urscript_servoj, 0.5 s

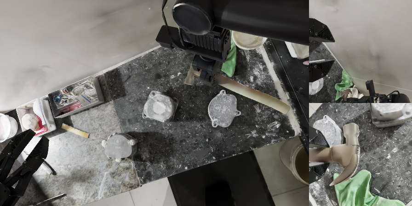R joints -81 -25 92 -74 -96 88 -6, 384 -156 147, -24 -4 -97, 72 -68 -15, 28. L joints 15 21 43 -151 4 64 -78, 358 291 390, 66 -59 -47, -67 -75 0, 36. Camera 284 -101 858, 12 20 -97, -32 -92 -23
servoj([-1.4189, -0.4446, 1.6067, -1.2869, -1.6771, 1.5387, -0.1106]) # right
rq_move(186) # right
servoj([0.2544, 0.3632, 0.7473, -2.6405, 0.0675, 1.1136, -1.3619]) # left
rq_move(165) # left

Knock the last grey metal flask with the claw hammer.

servoj([-1.4177, -0.4670, 1.7455, -1.0739, -1.7354, 1.4213, -0.0102]) # right
rq_move(255) # right
